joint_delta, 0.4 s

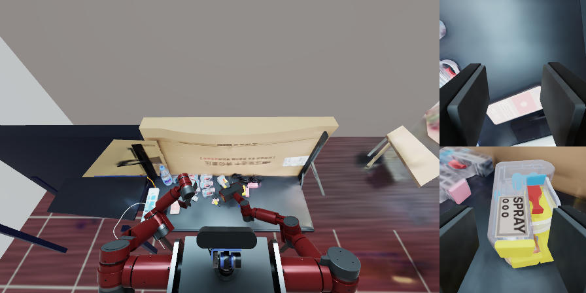R joints 148 -101 -12 44 0 -30 -94, 567 0 49, 74 42 -53, 50 -87 0, 45. L joints -128 -99 141 -97 -29 125 44, 401 216 147, -1 0 -100, -94 34 1, 35. Camera -90 5 1241, 65 2 -76, 2 -100 -2

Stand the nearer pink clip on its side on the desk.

R524587552757533331433533 L500500500500500500500499
